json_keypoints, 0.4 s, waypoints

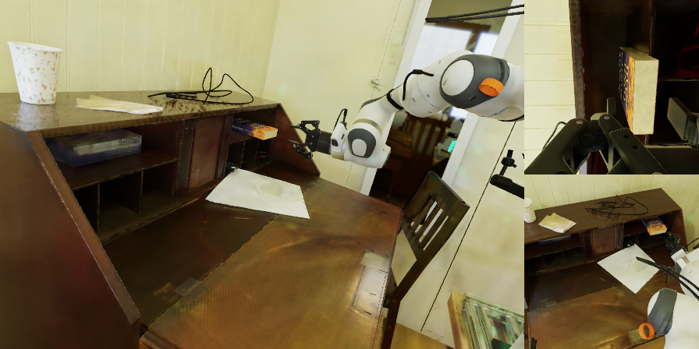R 683 -573 154, 99 -13 -5, -4 2 -100, 54. Camera 349 596 410, 31 -89 -34, -90 -39 19
{"arm": {"points": [563.6, -557.5, 159.5, 684.1, -573.4, 190.8, 680.9, -572.1, 117.1]}}

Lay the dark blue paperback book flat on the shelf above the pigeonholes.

{"arm": {"points": [528.5, -532.6, 176.1, 648.6, -546.6, 209.7, 646.6, -546.2, 135.9]}}
